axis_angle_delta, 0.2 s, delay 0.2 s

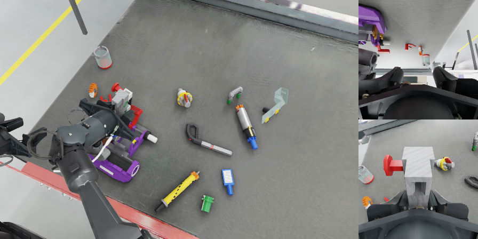R 425 80 161, 81 -4 -58, -19 -96 -21, 26. L 284 274 176, 82 -3 -57, 4 100 0, 53. Camera 131 -195 760, 46 17 -87, 35 -94 0

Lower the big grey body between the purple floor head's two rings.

right position: 0.8 -1.3 1.8; rotation: -0.85 -0.52 -0.04 11.8; gripper: 0.0
left position: 0.0 0.0 0.0; gripper: 5.4
